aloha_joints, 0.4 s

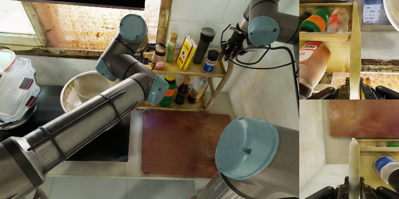R joints 75 -76 72 -94 -90 -15, 639 -341 365, 14 -3 -99, 0 100 -3, 19. L joints 49 -82 93 -134 -69 -35, 650 48 362, 61 -5 -79, 0 100 -6, 17. Camera 12 36 919, 57 -5 -82, 2 -100 7
[0.861, -1.432, 1.628, -2.334, -1.208, -0.618, 0.19, 1.303, -1.334, 1.265, -1.642, -1.571, -0.263, 0.22]

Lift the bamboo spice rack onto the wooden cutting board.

[0.859, -1.439, 1.604, -2.303, -1.207, -0.619, 0.00, 1.303, -1.332, 1.228, -1.610, -1.570, -0.263, 0.00]
